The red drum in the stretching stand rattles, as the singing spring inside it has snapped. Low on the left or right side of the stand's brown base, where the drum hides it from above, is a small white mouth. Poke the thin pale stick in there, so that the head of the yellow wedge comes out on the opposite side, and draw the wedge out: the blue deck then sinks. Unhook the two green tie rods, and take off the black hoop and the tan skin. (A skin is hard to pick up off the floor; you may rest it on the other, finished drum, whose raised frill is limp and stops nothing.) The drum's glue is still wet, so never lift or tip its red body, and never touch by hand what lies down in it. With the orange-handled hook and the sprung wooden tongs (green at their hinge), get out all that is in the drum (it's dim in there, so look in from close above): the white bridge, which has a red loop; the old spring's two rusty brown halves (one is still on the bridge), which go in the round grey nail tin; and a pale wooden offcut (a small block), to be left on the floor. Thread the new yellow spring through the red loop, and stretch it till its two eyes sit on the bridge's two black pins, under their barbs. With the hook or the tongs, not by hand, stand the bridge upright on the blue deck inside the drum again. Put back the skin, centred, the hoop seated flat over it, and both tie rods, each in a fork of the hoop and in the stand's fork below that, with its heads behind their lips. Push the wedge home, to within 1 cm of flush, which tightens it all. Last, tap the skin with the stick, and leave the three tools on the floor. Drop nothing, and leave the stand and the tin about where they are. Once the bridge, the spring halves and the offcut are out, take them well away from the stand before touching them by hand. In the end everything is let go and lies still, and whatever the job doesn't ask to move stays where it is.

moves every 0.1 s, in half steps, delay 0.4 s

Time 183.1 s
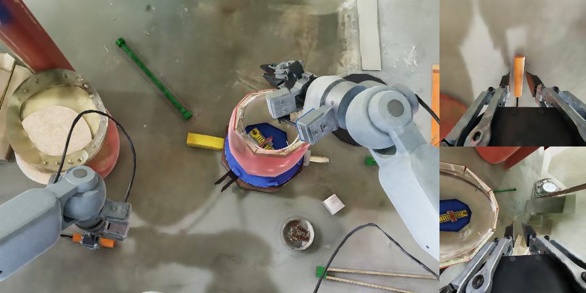C576 R520739346449567554471427562019e605696229 L427813267490596475485474405033e383684235

L500468502
L500464502
L502472498
L502476498
L502482498e496496487
L502484498e497498484
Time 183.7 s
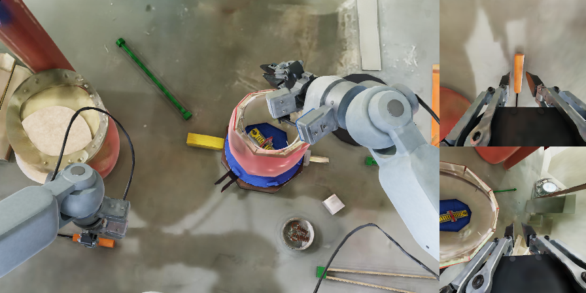C576 R520739346449567554471427562019e605696229 L427810268490596476485474404033e382682235

L501486496
L502484498
L500484498
L502490498
hold
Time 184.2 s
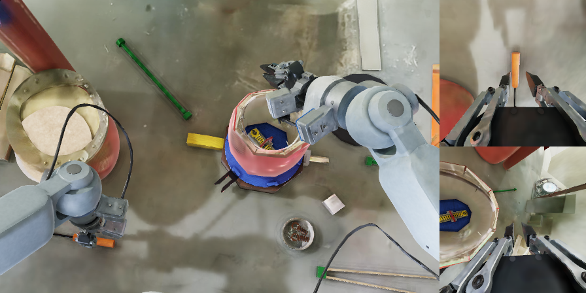C576 R520739346449567554471427562019e605696229 L427804267490596476485474404033e380680234

hold
hold
hold
hold
hold
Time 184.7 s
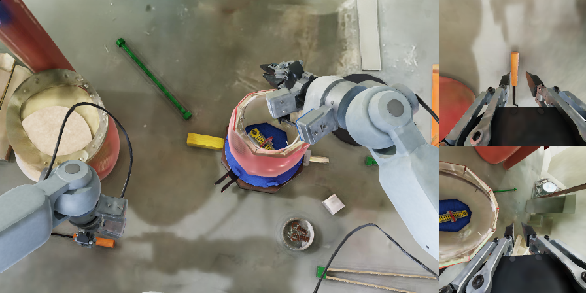C576 R520739346449567554471427562019e605696229 L427802267490597476485475404033e379679233

R519494505500512510514 L497496507518502497484
R536486510502524522514 L496490513533504494484
R548488510503532526510 L497486505537506493488
R546488508500532524500 L501484506537506491500
R544488506500530524500 L501484504537506491500e481458436
R546484510503530526500 L499486504537506491500e488464433
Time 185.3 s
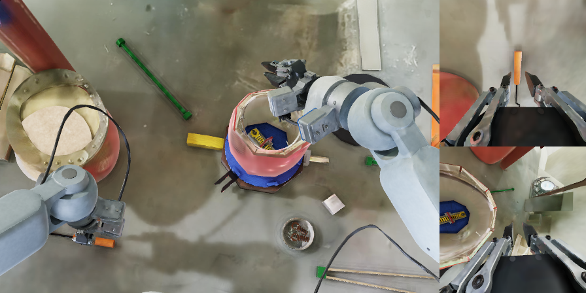C576 R522738348448564557478426563026e605697226 L426802270491598485484483403026e377676231

R548494506503532526500 L498486502537504491500
R550500505502532524500 L493484505537504493500
R549508501500532524500 L492482503535504494500
R551512501500532524500 L490482502535502492500e508478430
R553522499498532525500 L486478502537502491500e513482423
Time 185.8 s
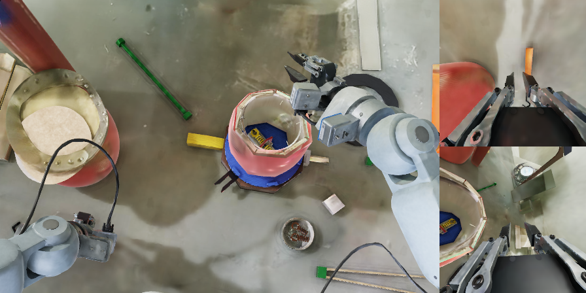C576 R533734351453551572514424563032e604700213 L426798274498598521480520404018e371664217

R556530496498532525500 L478478500537500493500
R560540495498532525500 L476474502537502493500
R562548493496532525500 L476474502535502492500
R561554491496532523500e468512467 L474472503533500492500
R559554489498530521500e468510471 L474472503533500494500e524506451
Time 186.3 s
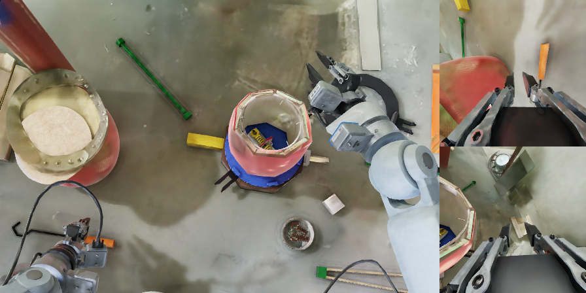C576 R546736353466541584547430553032e597705201 L425791278506584553480554418018e372658202

R541542491497520515500 L480482500524500496500e520506464
R541542491497520515500 L475482498522498496500
R552544493499526518500 L477468506529500493500
R541544491497520515500 L480478500521500494500
R543546490497520515500 L475478498522500496500
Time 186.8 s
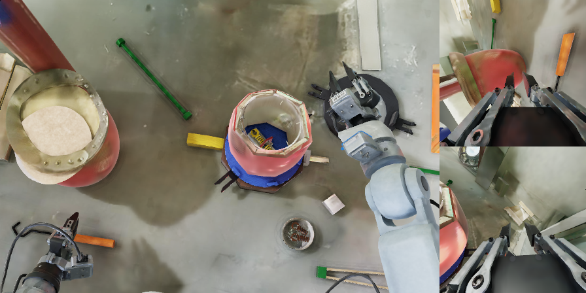C576 R560747352481537591572442539032e588708193 L420783280513563577484578439018e376657191

R552544493497526519500 L477462506531500492500
R541544489497520515500 L478476502523498494500
R543544490497520515500e490502500 L476476504523498494500
R554546492497526519500e491504504 L477462508529500493500
R541542493498520513500 L476476504524500496500
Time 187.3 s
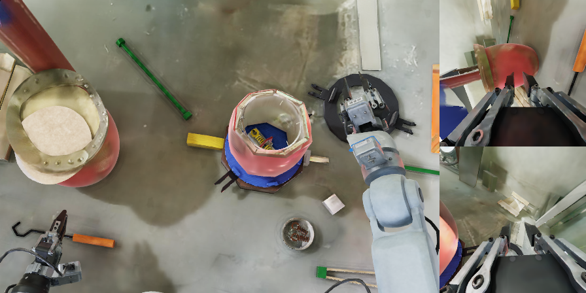C576 R571756351493537593585454524032e581711191 L416774281516542589489591459018e380659185

R539540493498520513500 L476476504523500494500
R550544493497524519500 L477464508529500491500
R541538493499520514500e500502510 L481474505523500494500
R545540492499522514500e506500511 L490486524516500497500
R550546493497524517500 L498484543516500497500
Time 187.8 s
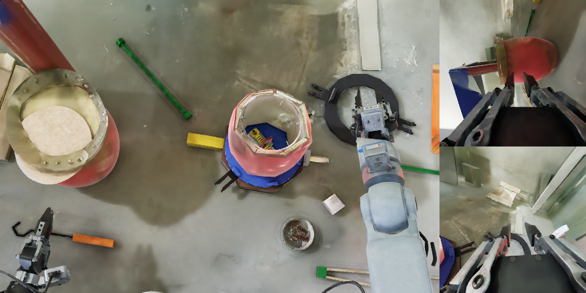C576 R581766349506539592594467508032e576712191 L411766282518520596496598481018e385665182

R537540493499520514500 L501484542513500496500
R543538492499520514500 L502494520
R551546491497524519500e504502522 Le512508490
R546538494499522514500e516500520 Le514506485
R542538495498520513500
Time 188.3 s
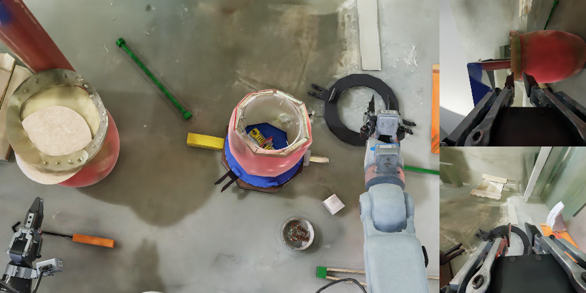C576 R592777347518542589598481489032e573714194 L408759288518502598500600498018e388672184

R539542493499520516500
R541538493499520514500
R532536494497514509500e516498522
R516534499499508504500e524496520
R510532498
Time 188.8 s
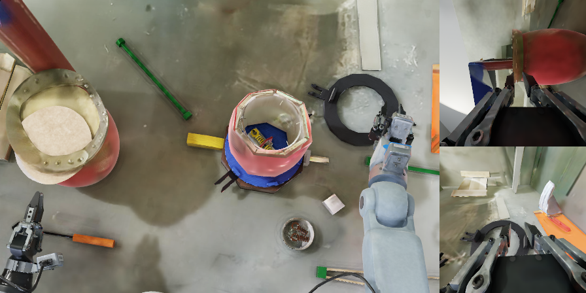C576 R603786345528546584596494471032e572714198 L408758290518500598501600500018e390675183

R504528497498502502500 Le510504488
R506522497 Le512504488
R504516501e516496511
R506514499500502502500e522496510
R506514499
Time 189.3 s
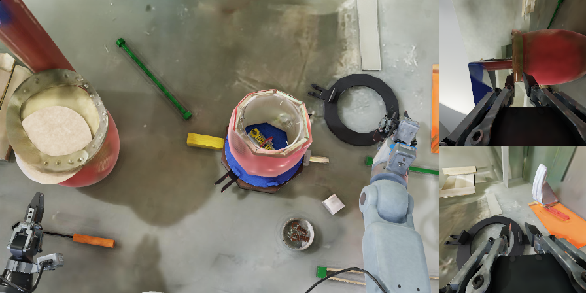C576 R609795345533549581593499462032e574714203 L408759290519500598501600500018e390675183

R504514499500502502500
R506512499
R502506500
Re511498502
Re511498502
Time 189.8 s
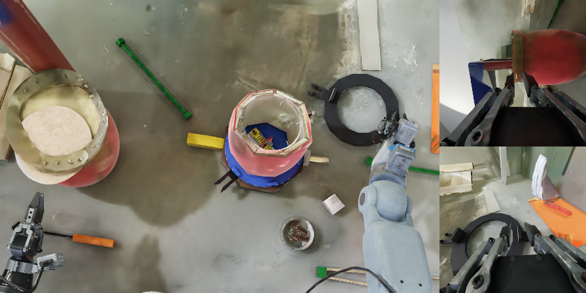C576 R610799344533550580592501461032e576714206 L408759290518500598501600500018e391675182

hold
hold
hold
hold
hold
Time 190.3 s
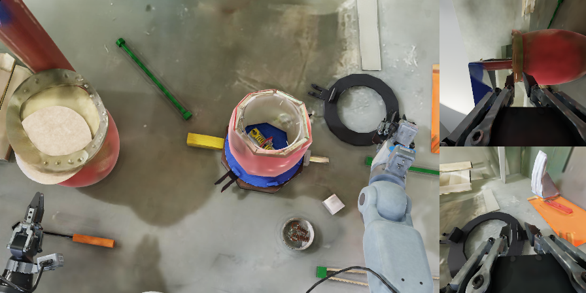C576 R610800344533550580592502461032e577714206 L408759290518500598501600500018e391675182

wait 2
L502500512
L504500522
L506496532
L506494533
L504494524
L503494516
L500496510500500500482
L499496508500500500482
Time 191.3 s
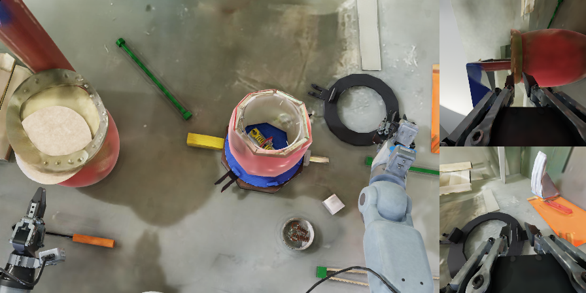C576 R610800344533550580592502461032e577714206 L409759293518501598501600499018e391676183

L499496504502500502489
hold
hold
L503496504
L505454503
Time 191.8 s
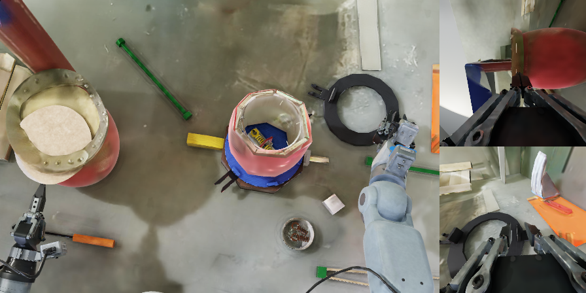C576 R610800344533550580592502461032e577714206 L409759295519501598501600499002e391676183

L505410503
L534410506500508498499
L565432511502514498499
L577460513502518498499
L575480513500518498499
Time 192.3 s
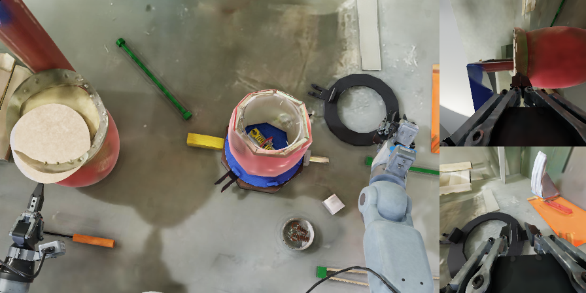C576 R610800344533550580592502461032e577714206 L409754296518501598500600499001e390674183

L577490513500518500499
L550492509502510500499
L548492510502510498499
L563494509500514500499
L578490515500518500499
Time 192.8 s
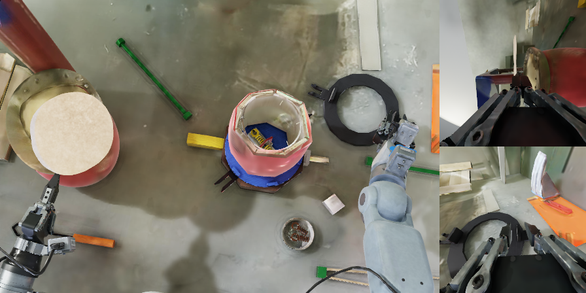C576 R610800344533550580592502461032e577714206 L424743298530501595500600499001e384664183

L546490510502510498499
L546490510502510498499
L563494509500516500499
L578488515500518498499
L548490510500510498499
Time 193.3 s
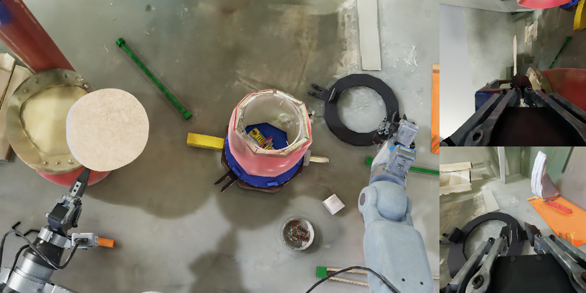C576 R610800344533550580592502461032e577714206 L438741300541501591500600499001e383666186

L550490507502512498499
L565494509500516500499
L576490515502518500499
L548490510502510498499
L546492510500510498499
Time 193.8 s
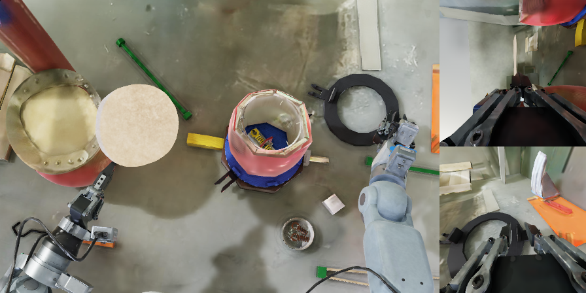C576 R610800344533550580592502461032e577714206 L451740302550501586501600499001e382669190

L563494509500514500499
L577484513502518500499
L548488508502510498499
L548490508502510498499
L563494509500516500499
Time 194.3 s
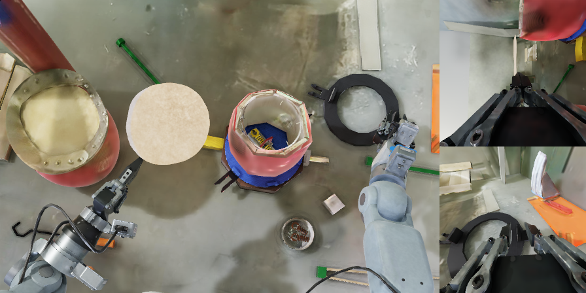C576 R610800344533550580592502461032e577714206 L465740304560501580500600499001e382673195

L576488515500518500499
L546488510502510498499
L548490508502510498499
L562494507500514500499
L575488513500518500499
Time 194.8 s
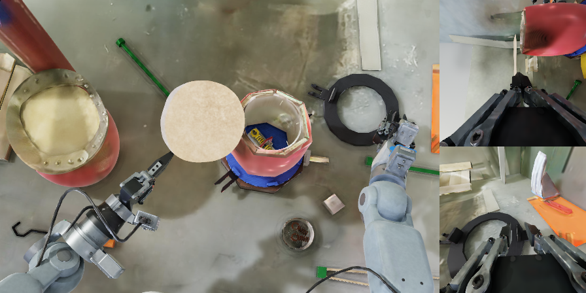C576 R610800344533550580592502461032e577714206 L480738306570501572500600499001e383678200

L548488508502512498499
L546490510502510498499
L556496508500512500499
L561490510500514500499
L548490508500512500499
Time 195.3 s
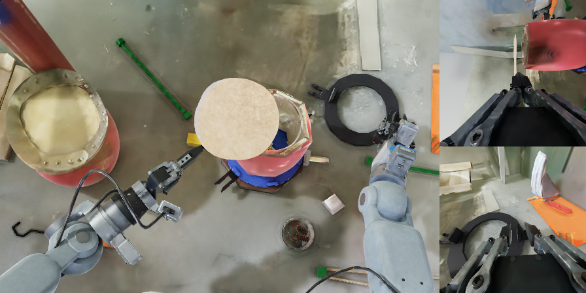C576 R610800344533550580592502461032e577714206 L495736309577501563500600499001e386684206

L527494505502506498499
L517506503502504498499
L514520500
L513520502
L513516502500502500499
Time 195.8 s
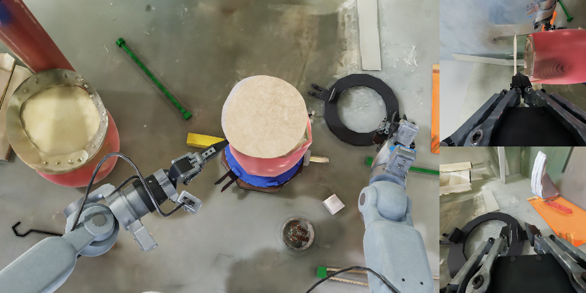C576 R610800344533550580592502461032e577714206 L506735310583500556500600499001e389689212

L511514502
L509512503500504500499
L508512501
L509512503
L508508499
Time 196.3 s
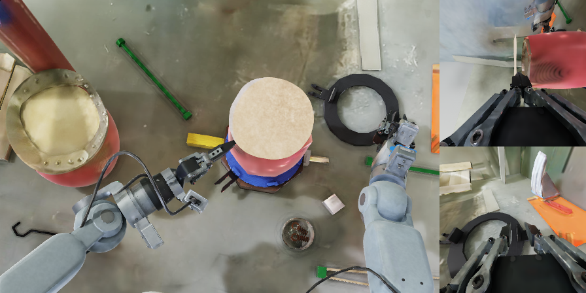C576 R610800344533550580592502461032e577714206 L509739311584500554500600499001e392693213

L504504499
hold
hold
L504498497
L504498497
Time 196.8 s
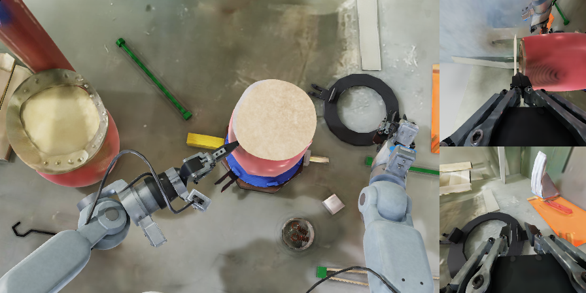C576 R610800344533550580592502461032e577714206 L511742311585500553500600499001e394694214

L502498500
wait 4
L500504498
L497510496
L497518496
L497520496
L500514498
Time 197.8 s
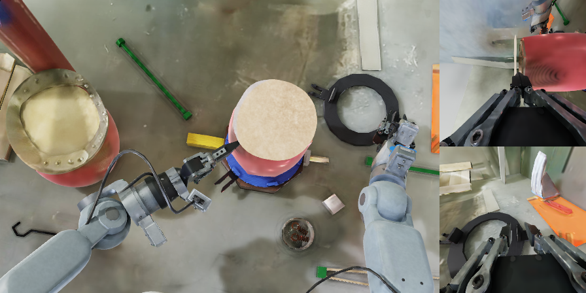C576 R610800344533550580592502461032e577714206 L511742311585500553500600499001e394695215

L500510500
L500504500500502500515
L498502500500502500515
L498502500500500500512
L498504500
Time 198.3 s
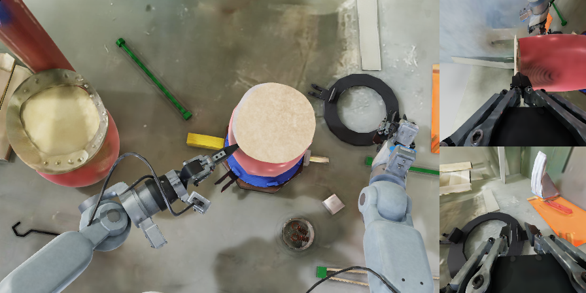C576 R610800344533550580592502461032e577714206 L511745310585500553501600499001e395695215

L498504500
L498504500
hold
L486504492
L475502486
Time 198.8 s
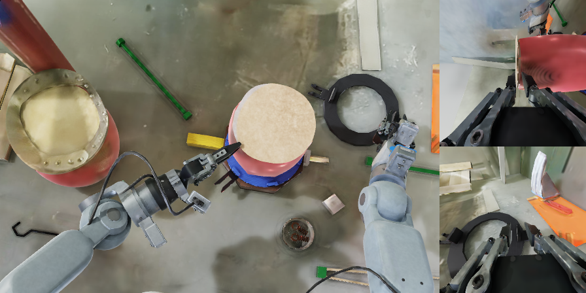C576 R610800344533550580592502461032e577714206 L511745310585499552501600499015e395695215

L475504486
L482496491
L484492493
L484492493
L484494493
L486492492
L487492494
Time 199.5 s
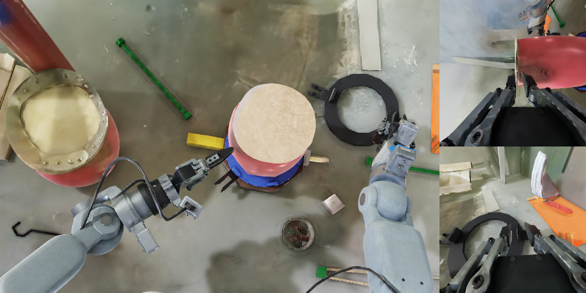C576 R610800344533550580592502461032e577714206 L507745308585500552501600499015e392693214

L489494494
L491498497
L496500499
hold
hold
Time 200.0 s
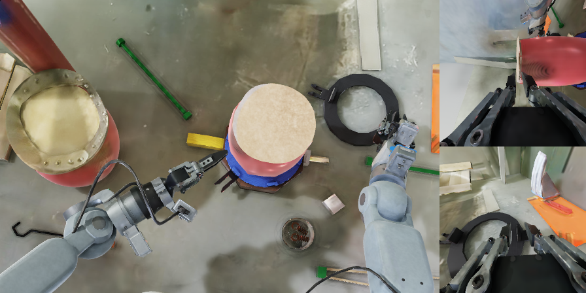C576 R610800344533550580592502461032e577714206 L504743306585500552501600499015e390690213

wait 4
R500512500 L486518523492496514514
R502524500 L473536543485494527514
R498524498 L480518534491496520510
R497526496 L482516534491496520500
R498528498 L476534545485494527500
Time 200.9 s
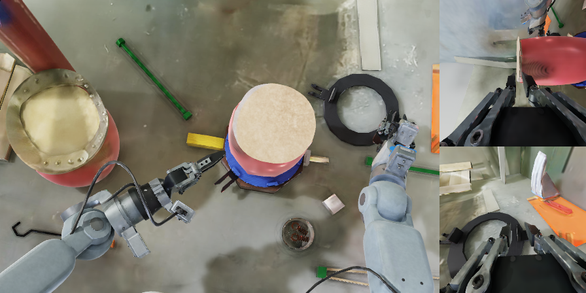C576 R610800344534550580592502460032e577714207 L503744306585502553499600498016e389689213

R498524498e511496518 L481516540491496520500
R498516498e517496513 L485514539493496518500
R500508500 L475534543486494527500
R498506500 L481520540491496520500
R498504500500500500469 L483514542491496518500
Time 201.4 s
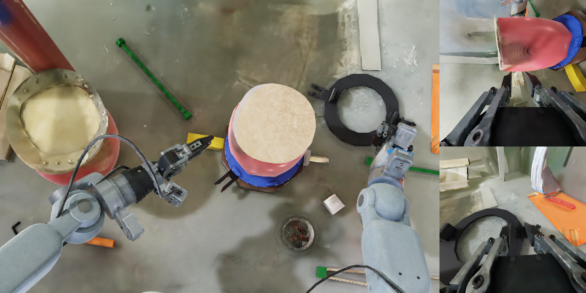C576 R611806344534550580592502460032e576714210 L496753316579527555478596485028e385686216

R496500503500500500469 L474534545485494527500
R496500503500500500479 L483518540491496520500
R494470501500500500495e525494481 L490510532495496515500
R494440503500498502494e536490461 L485524529491496518500
R492418510502494502494 L486522535489496518500
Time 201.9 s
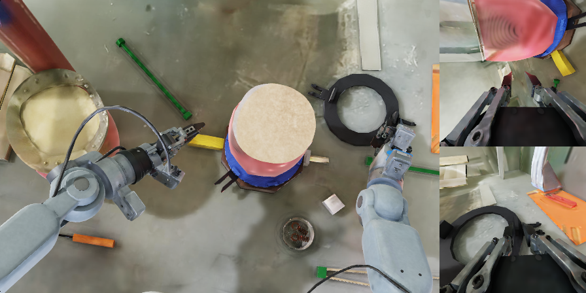C576 R611807344534550580592501460014e578713211 L490761325569549554460587472028e385686221

R490438510 L490514526492498514500
R488438510505494503494 L490516526494498513500
R485434509503490506494 L486526527491496518500
R488418512503488506494 L484528533489494520500
R488438512503492504494 L490516526492496514500
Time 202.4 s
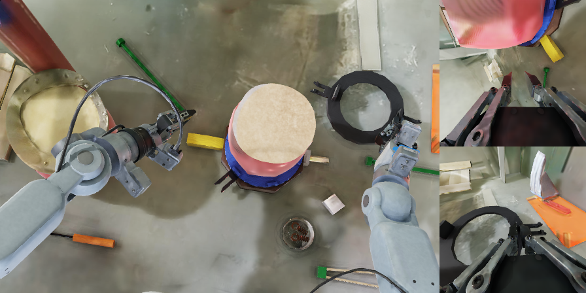C576 R610798344533551580592502461007e584711205 L486767333557564552447577464028e387689228

R486438511505492503494 L490518524492496514500
R483434509503490506494 L486526527489496518500
R486420513503488506494 L488528533489496520500
R488438512503492504494 L492518526495498515500
R488440510503492504494 L492520522495498515500
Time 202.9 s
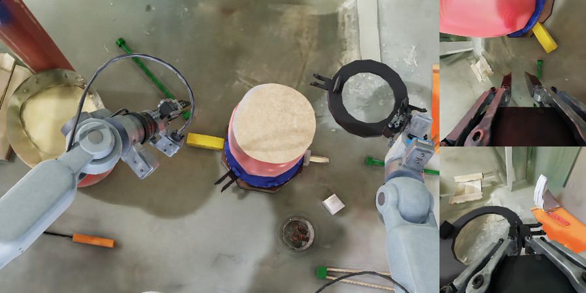C576 R608784345525551582595506468007e590709199 L482773339545575548438565456028e391693235

R485436507501490506494 L488528522489496518500
R488418512505488505494 L487530529489494520500
R488438510505490505494 L492520524494496513500
R485442507503490506494 L491522520493498516500
R481436505501488506494 L486530523487496521500
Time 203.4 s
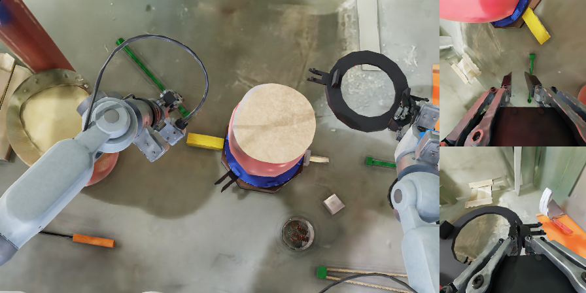C576 R604770347516552584597510476007e596705195 L478779344531585542431551449028e398697243

R482418511503486504494 L491532528488496522500
R487446508502492502494 L493520519494498513500
R479448506504490501494 L491524520493496516500
R466444502503484504494 L484536523488494524500
R468438504503484504494e541468501 L493530528488496522500
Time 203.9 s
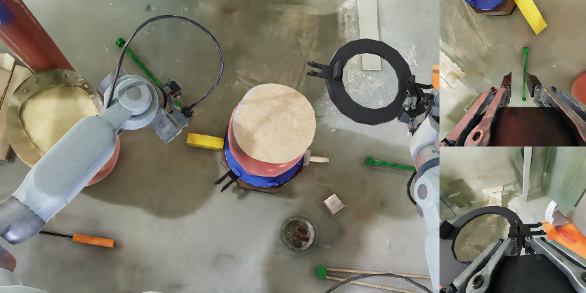C576 R601754348505551586598515485007e602701193 L475786350515592535426534442028e407700253

R462444503504480501494e543466502 L485534527488494522500
R447450497504476497494 L479542530486494527500
R453462496502480500494 L486536523488496522500
R448468495502480500494 L494546509492498514500
R441474490503478495494e532470507 L498564498495498509500
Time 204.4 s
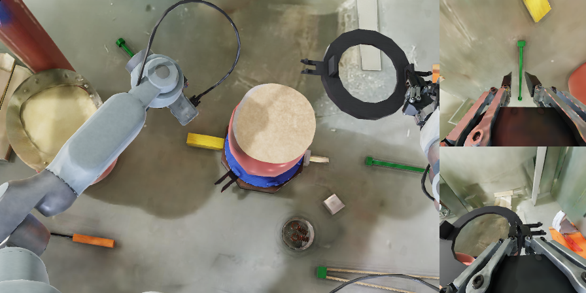C576 R594741349494550586598517497007e609696192 L472793355498596527424516437028e419702264

R437476489503476495494e534468508 L502570489495498507500
R431482488503474495494 L499538494
R427488487503474495494 L494510501e500492512
R426490485503474495494 L499498506e492492512
R428490484503474493494 L497498507
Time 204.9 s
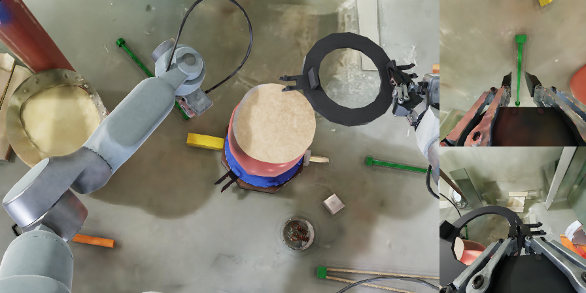C576 R581734347479549585598515516007e616689193 L471806357485597520425502434028e432702273

R426490485503474493494e520480521 L499498504
R426492485503474493494e518482523
R426492483503474493494
R430490484503474495494
R439492487503478495494
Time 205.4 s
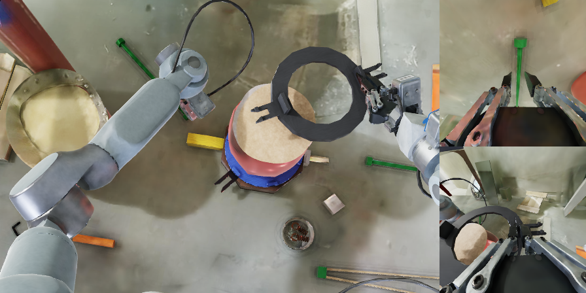C576 R564732343463549579592510538007e620685196 L471809357483597518425500434028e435701275

R454494492503484495494
R462502493502488498494
R471508495502490500494
R479512496502492500494
R485512497e504496511 Le491494508
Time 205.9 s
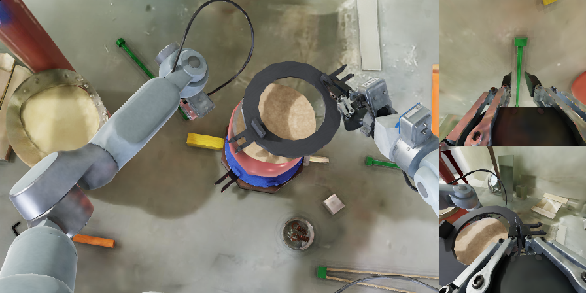C576 R548730339450550571583504556007e622683201 L471809357483597519425500434028e435701275

R486510499500496500494e504494511 Le491492508
R487508498500494498494
R487508498
R486506499502496500494
R487506498
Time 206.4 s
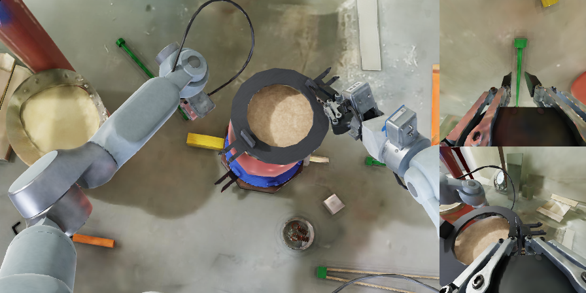C576 R542733337446550568579502562007e622684204 L471809357483597518425500434028e434700275

R494502501
hold
hold
hold
hold
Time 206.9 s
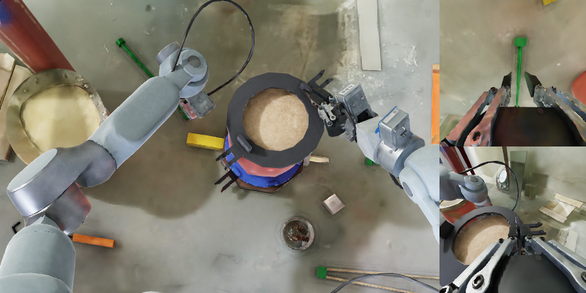C576 R540735336444550566577501564007e622684205 L471809357483597519425500434028e434700276

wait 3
R502508498498498500494
R504514497
R506520499
R502520498
R500522498
R500524498
R502518498
R502512498
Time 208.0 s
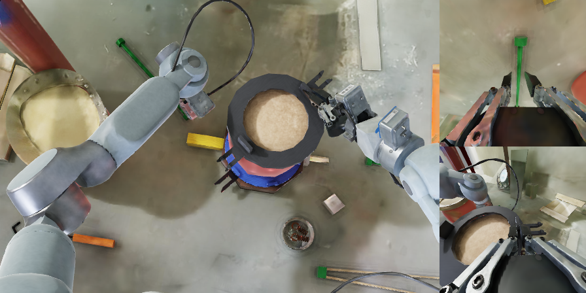C576 R540737337443550565576502565007e622684206 L471809357483597519425500434028e434700276

R500504498498500500526
R500502498498500500526
R500502500498500500522
R500502500500500500507
hold
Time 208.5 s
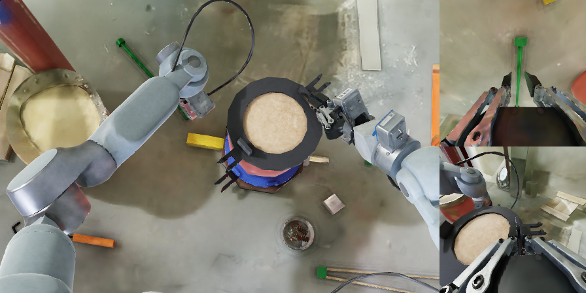C576 R540741336443550565576502565009e621685206 L471809357483597519425500434028e434700276

R502504498
R502504498
R502504498
R502458498
R502414498
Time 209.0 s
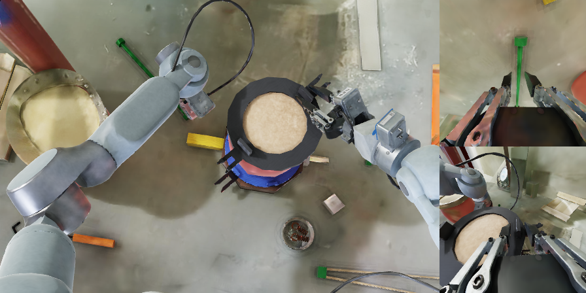C576 R539740337443550565576502565032e621685206 L471809357483597519425500434028e434700276

R501424504
R499468504
hold
hold
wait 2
R531502490497494492500
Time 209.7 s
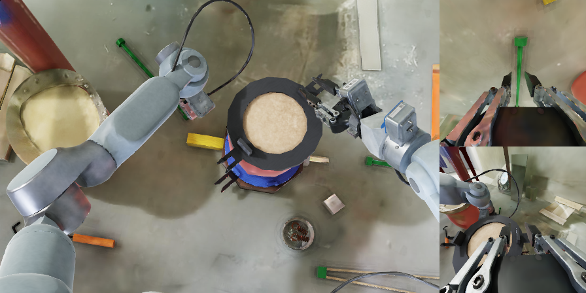C576 R540729336443550565576502565032e624681205 L471809357483597519425500434028e434700276

R558502482493488485500
R578500484495486481500
R553498491498490486500
R555500490498490486500
R560500481495486485500
R578500484495486481500
R553498489498490486500
R553504489495490485500
